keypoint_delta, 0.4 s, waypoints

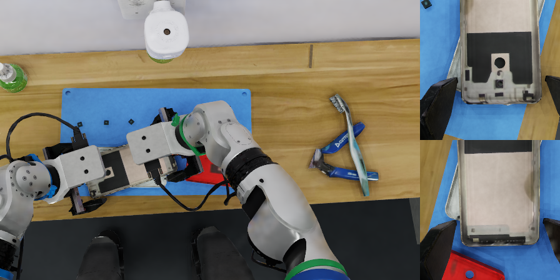R -26 839 126, -42 89 -15, -32 1 95, 80. L -139 840 86, 51 84 16, 32 -1 -95, 80. Camera 864, 6 98 18, 100 -6 0

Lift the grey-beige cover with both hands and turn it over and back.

R503503501500501500501501500 L500502500499501500499501500
